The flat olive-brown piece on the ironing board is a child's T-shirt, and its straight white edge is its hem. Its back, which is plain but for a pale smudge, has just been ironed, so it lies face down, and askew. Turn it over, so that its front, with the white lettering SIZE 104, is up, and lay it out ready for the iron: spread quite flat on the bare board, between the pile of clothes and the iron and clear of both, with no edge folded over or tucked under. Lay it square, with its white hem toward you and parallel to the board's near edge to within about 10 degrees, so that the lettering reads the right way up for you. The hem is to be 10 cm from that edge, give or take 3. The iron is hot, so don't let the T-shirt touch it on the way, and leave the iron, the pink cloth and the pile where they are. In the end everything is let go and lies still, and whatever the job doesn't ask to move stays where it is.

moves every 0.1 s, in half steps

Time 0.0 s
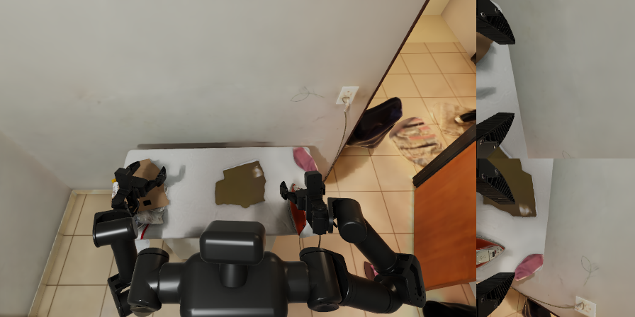C558 R553741381489556582599498515106e619735285 L408745401522528593597499478105e410767278

L523508507494508505492
L547516515489518510492
L578522525484530517479
L599530531476536520483
L607528533475540523474
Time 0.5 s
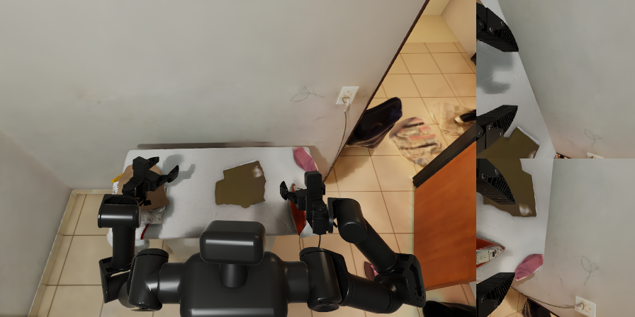C558 R553741381489556582599498515106e619735285 L425752406537545581590505456084e399760289

L605528534475540523482
L604530533475540523475
L605530534475540523482
L602536533477538522479
L600542532477536522486
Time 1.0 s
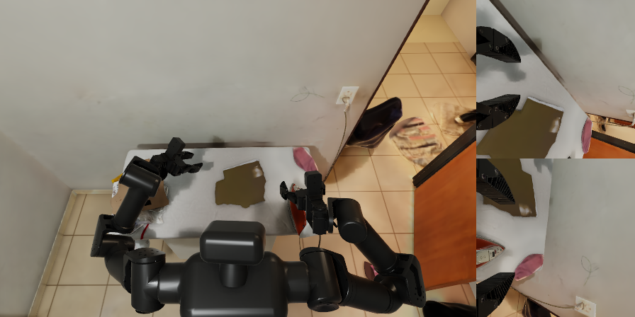C558 R553741381489556582599498515106e619735285 L452761414550569552567507426052e392743317

L598552533479534521488e522424602
L599558535481532520493e541432596
L593572533481530520500
L597578531483530519500
L572564526485522516500
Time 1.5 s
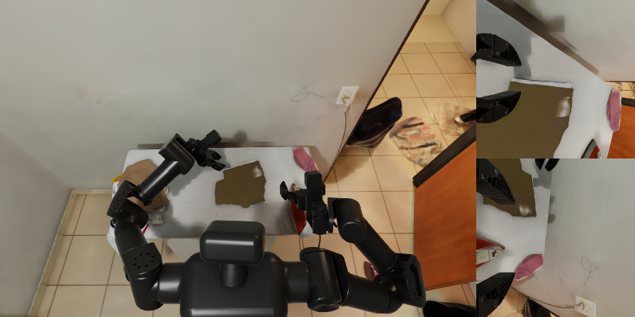C558 R553741381489556582599498515106e619735285 L477778421549584524543501410043e404729339

L551546520490516511500
L520522515496508506500
L506506504
L497498504
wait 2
L502520504
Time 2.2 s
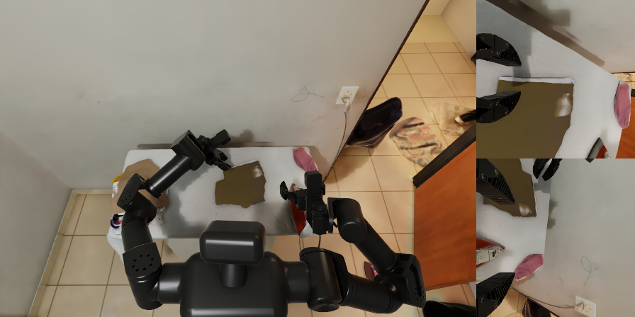C558 R553741381489556582599498515106e619735285 L481783423547586519538500407043e412727344

L508540507500502500500
L512550503
L512548501
L506536499
L503526496
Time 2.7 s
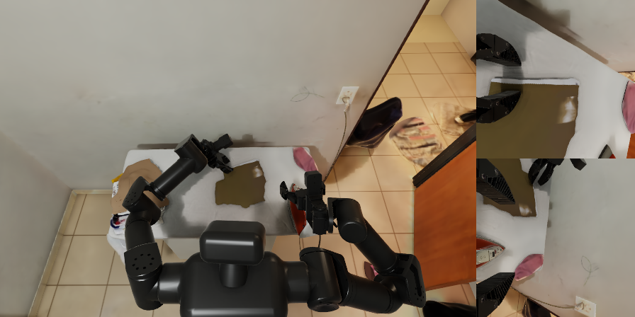C558 R553741381489556582599498515106e619735285 L483792425547586519537500407043e414730343

L501514497498500501460
L501510497498500501460
L496510500499500503468
L494512496499500503487
L496510495498500501492
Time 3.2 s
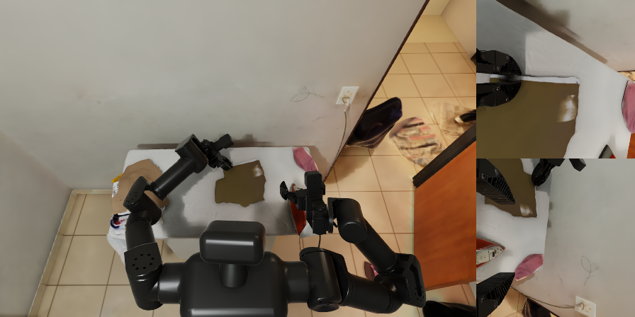C558 R553741381489556582599498515106e619735285 L484792425547586519536501407009e415730343

L496510495498498501491
L496510495498498501491
L497510495
L497510495
L496510495
L496510495
L497510495
L497510495
L496510495
L496510495
L497510495
L497510495
L496510495
L496510495
L497510495
R489506510499490498495 L496504495498502501491
R476510520496482495495 L495498498
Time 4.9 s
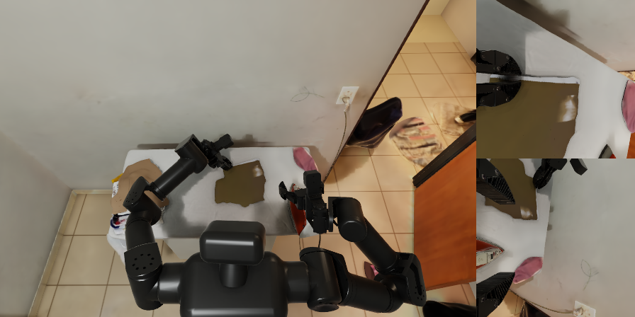C558 R551741382485557581598497520104e619733287 L484792425547586519536501407009e415730344

R467516533493474490486 L491490500498504501491
R458520542493464490488 L489482505498506501491
R459522544490462489482 L489482510501508502491
R460522546490464489487 L490482511503510501491
R461520548492464488483 L489486510502510499491
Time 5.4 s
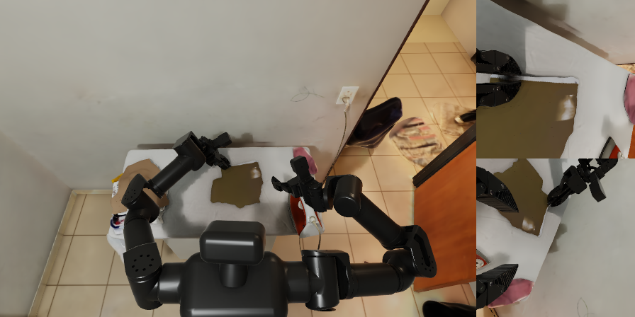C558 R539748392466565568586492551083e622720303 L482790425548587514529499404009e414727345

R456518547492462488488 L487488510502508499491
R450514548493462490483 L488492508503508501491
R448514549493462490488 L490494507503510501491
R449514546491462491483 L491492509502510499491
R447514543491462491488e469462566 L489490510502508499491
